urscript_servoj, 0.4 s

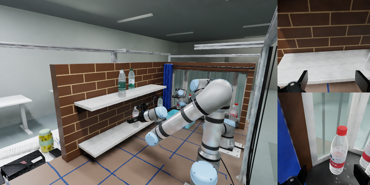R joints 52 -53 92 -191 -109 11, 682 -850 247, 45 -78 -43, -87 -50 -1, 88. L joints -85 -88 -136 17 81 4, 568 252 319, 90 -7 -42, -8 -100 0, 88. Camera -125 1032 774, 61 -76 -22, -78 -62 0
servoj([0.9074, -0.9281, 1.6127, -3.3373, -1.8998, 0.1889]) # right
rq_move(0) # right
servoj([-1.4758, -1.5339, -2.3655, 0.2977, 1.4151, 0.0760]) # left
rq_move(0) # left

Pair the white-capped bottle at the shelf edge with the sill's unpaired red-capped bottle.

servoj([1.0414, -1.2532, 1.9391, -3.3539, -1.7986, 0.1306]) # right
servoj([-1.4758, -1.5350, -2.3645, 0.2977, 1.4151, 0.0759]) # left
